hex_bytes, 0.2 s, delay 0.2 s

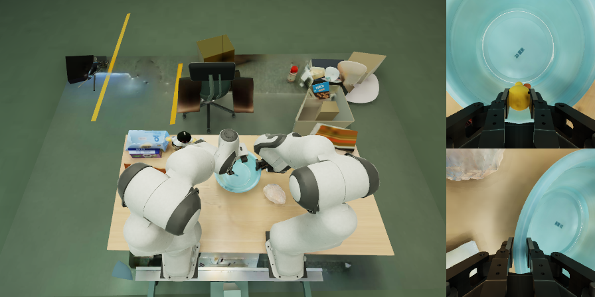R 192 1157 483, -38 93 -3, -92 -38 -6, 16. L 22 1111 462, 0 100 -2, 27 -2 -96, 23. Camera 1237, 0 89 46, 100 0 0

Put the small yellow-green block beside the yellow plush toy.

800800800800800800FFF7FE7FE7FC800800800FEA
